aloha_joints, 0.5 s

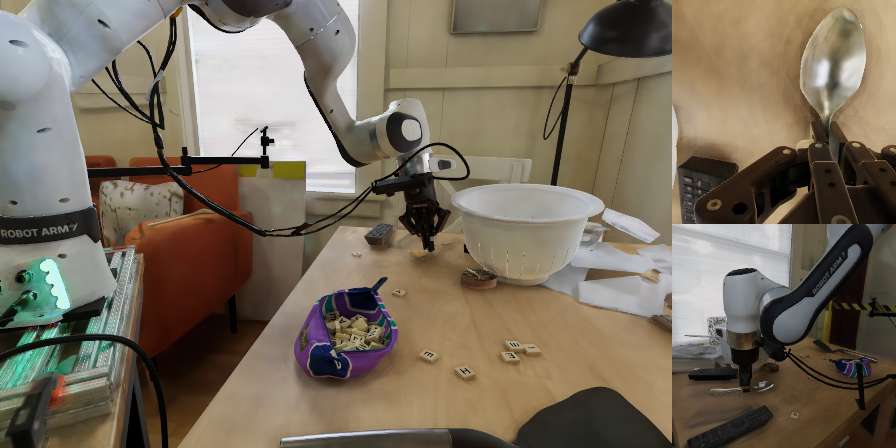R joints 6 50 1 -87 -24 140 -1, 722 44 20, 12 -23 -97, -43 87 -26, 8. Camera 190 -650 307, 37 89 -26, 92 -38 1
[0.101, 0.876, 0.012, -1.517, -0.425, 2.450, -0.014, 0.09]

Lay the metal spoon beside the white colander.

[0.121, 0.877, -0.007, -1.516, -0.458, 2.448, 0.019, 0.00]
